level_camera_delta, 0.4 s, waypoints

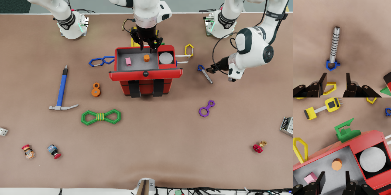R -10 673 475, 0 100 0, 93 0 -37, 43. L 368 935 518, -36 88 30, -77 -10 -63, 40. Camera 1039, -2 94 33, 100 2 0

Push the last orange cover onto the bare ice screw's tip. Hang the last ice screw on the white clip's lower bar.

R500500500500500500501 L505525502494520481501
